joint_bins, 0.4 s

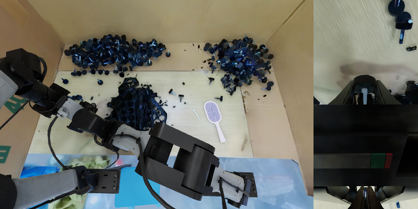R joints 68 134 81 41 5 1, 248 335 106, 44 87 -21, 89 -45 1, 4. L joints 20 90 65 -64 -1 -43, 255 347 100, 2 2 -100, 89 -45 0, 23. Camera 91 1 607, 34 2 -94, 2 -100 -1

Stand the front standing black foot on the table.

128 128 128 128 128 128 49 128 128 128 128 128 128 1
